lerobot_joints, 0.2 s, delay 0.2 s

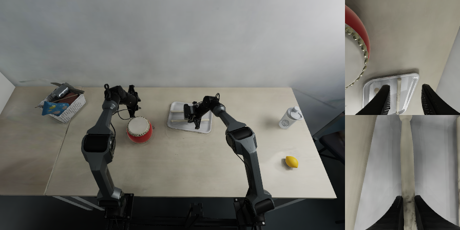R joints 14 140 -113 24 57 -84, 466 -32 38, 8 40 -91, 99 6 11, 14. L joints 1 110 -90 -22 53 -81, 466 248 183, 40 -27 -87, 92 9 39, 35. Camera -144 35 1022, 55 3 -84, 4 -100 -1
{"right_j1.pos": 14.2, "right_j2.pos": 140.4, "right_j3.pos": -113.5, "right_j4.pos": 24.4, "right_j5.pos": 57.4, "right_j6.pos": -84.4, "right_grip.pos": 14, "left_j1.pos": 0.8, "left_j2.pos": 110.3, "left_j3.pos": -90.1, "left_j4.pos": -22.0, "left_j5.pos": 53.4, "left_j6.pos": -80.8, "left_grip.pos": 35}

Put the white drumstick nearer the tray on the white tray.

{"right_j1.pos": 13.6, "right_j2.pos": 142.4, "right_j3.pos": -114.9, "right_j4.pos": 24.0, "right_j5.pos": 56.1, "right_j6.pos": -83.7, "right_grip.pos": 0, "left_j1.pos": 0.8, "left_j2.pos": 110.3, "left_j3.pos": -90.1, "left_j4.pos": -22.0, "left_j5.pos": 53.4, "left_j6.pos": -80.8, "left_grip.pos": 36}
